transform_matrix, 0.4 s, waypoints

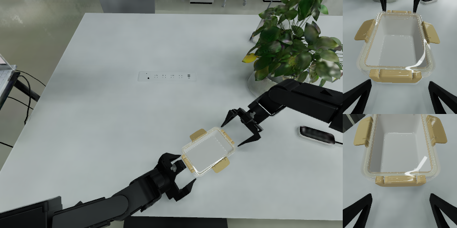R 434 -199 58, -40 62 -68, 85 53 -1, 87. L 311 -19 56, 46 -73 -51, -84 -54 1, 86. Base. Camera 221 27 593, 49 0 -87, 1 -100 0
right matrix: -0.352 0.848 -0.397 0.434 0.579 0.530 0.619 -0.199 0.735 -0.012 -0.678 0.058; gripper: 0.087
left matrix: 0.279 -0.843 0.460 0.311 -0.422 -0.538 -0.730 -0.019 0.863 0.009 -0.505 0.056; gripper: 0.086
base: 0.000 0.000 0.000

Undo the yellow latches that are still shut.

right matrix: -0.352 0.848 -0.397 0.430 0.579 0.530 0.619 -0.193 0.735 -0.012 -0.678 0.058; gripper: 0.080
left matrix: 0.267 -0.846 0.462 0.317 -0.425 -0.533 -0.732 -0.023 0.865 -0.001 -0.502 0.056; gripper: 0.080
